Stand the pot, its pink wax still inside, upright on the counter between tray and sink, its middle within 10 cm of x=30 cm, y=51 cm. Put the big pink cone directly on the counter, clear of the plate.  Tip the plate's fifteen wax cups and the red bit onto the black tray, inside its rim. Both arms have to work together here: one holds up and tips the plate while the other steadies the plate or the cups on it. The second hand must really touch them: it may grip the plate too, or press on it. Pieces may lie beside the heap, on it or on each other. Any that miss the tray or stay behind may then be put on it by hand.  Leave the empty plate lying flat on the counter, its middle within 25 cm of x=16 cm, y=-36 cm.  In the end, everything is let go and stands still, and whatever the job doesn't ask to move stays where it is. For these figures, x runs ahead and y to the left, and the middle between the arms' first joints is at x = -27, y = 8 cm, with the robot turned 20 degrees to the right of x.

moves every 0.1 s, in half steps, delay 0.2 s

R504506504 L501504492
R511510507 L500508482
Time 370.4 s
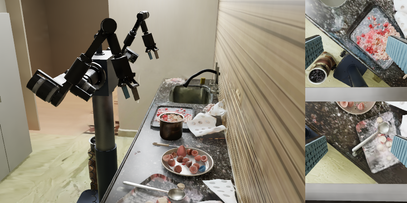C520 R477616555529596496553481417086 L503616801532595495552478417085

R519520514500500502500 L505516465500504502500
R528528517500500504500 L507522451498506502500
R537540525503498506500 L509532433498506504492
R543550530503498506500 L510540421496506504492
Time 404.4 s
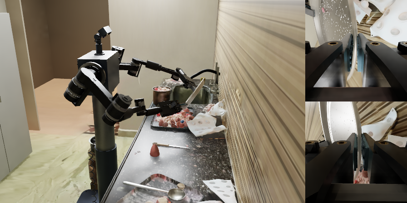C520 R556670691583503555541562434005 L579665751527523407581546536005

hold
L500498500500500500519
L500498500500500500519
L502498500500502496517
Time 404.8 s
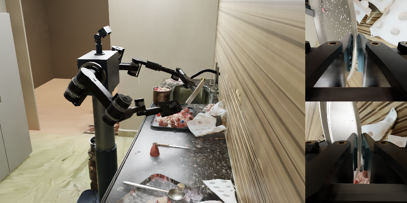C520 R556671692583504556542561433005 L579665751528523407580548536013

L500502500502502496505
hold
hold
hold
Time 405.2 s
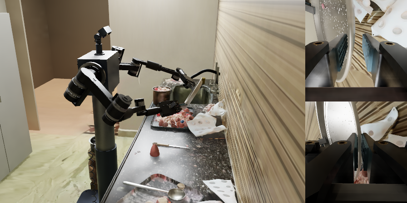C520 R555671692583504556542561433005 L579665750527523406581547535022

L499498506
R500500498 L497498512
R497500492503498508495 L494492523
R499498488503496514495 L491488529
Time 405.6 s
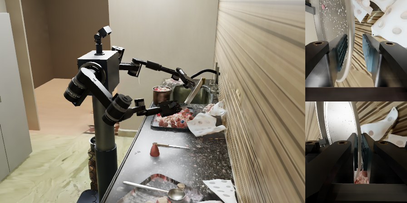C520 R555671692583504556542561433005 L579664751527523406581547535022

R500496476504494520495 L484480544500500500508
R497498468507494527495 L479472552500500500508
R496500460507494533495 L475466555500500500506
R495500454508494537495 L473462555
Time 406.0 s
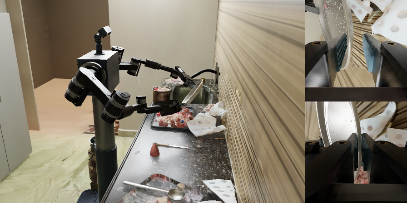C520 R554671688579514559535570437005 L576660760527523406581546535027

R498496456508494535495 L474462547
R500498458509496533495 L476466539
R500498462509498531495 L482476526
R499500466509500529495 L490484517
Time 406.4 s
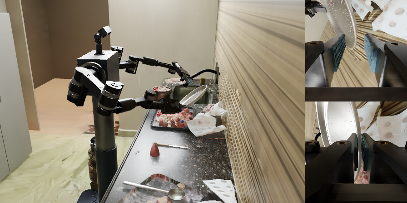C520 R553671680570531564519579441005 L570652769527523406581547535028

R495502470509500527495 L495494509
R498500478508500519495
R499500474508500521495
R495508454507500531495
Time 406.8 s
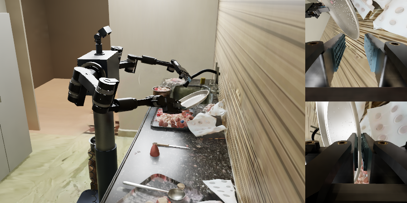C520 R552672673564540566506583444005 L569650771527523406581547535028

R492512438510504541495
R492516420508504539495
R491522406506502536495
R488524395505502528495
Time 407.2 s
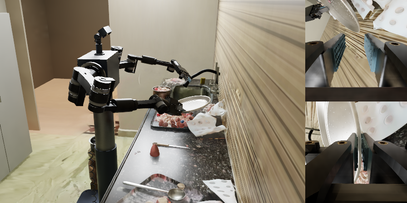C520 R549675662552552568485584448005 L569651771527523406581547535028

R486524383502502524495
R486524375502500516495
R485520373501498506495
R485520369
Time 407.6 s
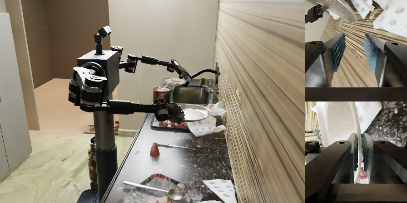C520 R547679638542558570472581449005 L569651771527523406581547535028

R485522367500500502495
R485522367
R483522369502498502495
R483520369
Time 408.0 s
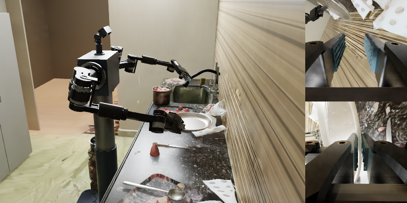C520 R543684610541558570472581449005 L569651771527523406581547535028

R483522369500498500495
R483524373
R484526379500498502495
R485532387
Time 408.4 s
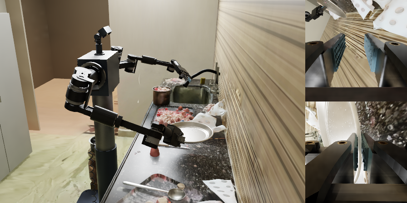C520 R540688582540558571473581448005 L569651771527523406581547535028

R488540395
R489548413
R491552431
R493554448
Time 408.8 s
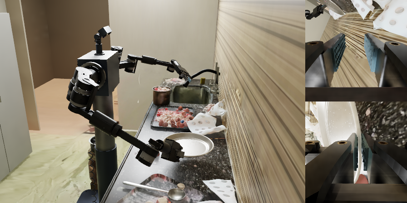C520 R537697559539559571472581448005 L569651771527523406581547535028

R495552466
R498546480496500502495
R499540494
R500528498496498502495
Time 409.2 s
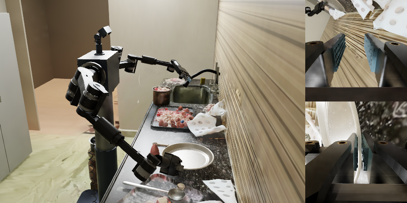C520 R535708550538560570471580447005 L569651771527523406581547535028

R500520500494500503495
R500512500
R500508500
R500504498498500500514
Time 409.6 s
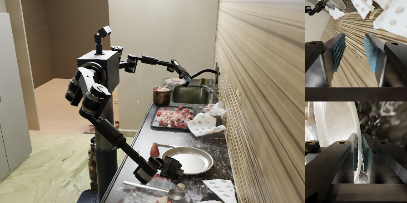C520 R535712551537562569470578446005 L569651771527523406581547535028

R500500498498500500509
R500500500500498500508
hold
hold
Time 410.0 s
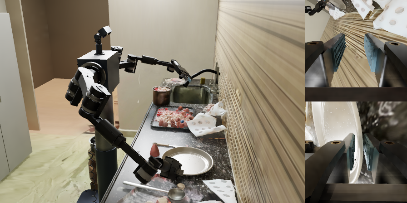C520 R535713550537563568470578445013 L569651771527523406581547535028

hold
R497496494
R495490490
R490480481
